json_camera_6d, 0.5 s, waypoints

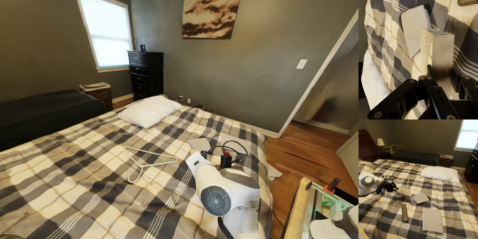R 118 219 618, 10 7 99, -10 99 -6, 27. Camera 641, 6 -85 -52
{"arm": {"position": [0.118, 0.219, 0.618], "rotation": [0.990, 0.094, -0.101, -0.100, 0.993, -0.058], "gripper": 0.027}}

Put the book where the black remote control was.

{"arm": {"position": [0.099, 0.294, 0.522], "rotation": [0.965, 0.175, -0.194, -0.185, 0.982, -0.033], "gripper": 0.000}}
